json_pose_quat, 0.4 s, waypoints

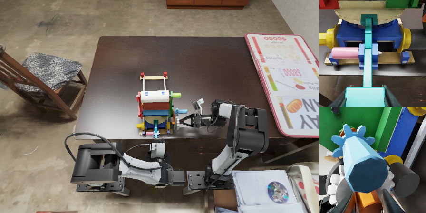R 258 -132 101, 11 95 -28, 36 -30 -88, 27. L 147 -3 73, 89 3 -45, 4 -100 0, 29. Camera -98 -2 843, 51 -2 -86, -2 -100 2
{"right": {"position": [0.258, -0.132, 0.101], "rotation": [0.578, -0.793, -0.118, -0.154], "gripper": 0.027}, "left": {"position": [0.147, -0.003, 0.073], "rotation": [0.011, -0.852, -0.015, -0.524], "gripper": 0.029}}

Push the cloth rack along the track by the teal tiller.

{"right": {"position": [0.259, -0.133, 0.095], "rotation": [0.581, -0.792, -0.115, -0.149]}, "left": {"position": [0.147, -0.004, 0.074], "rotation": [0.007, -0.850, -0.018, -0.526], "gripper": 0.000}}
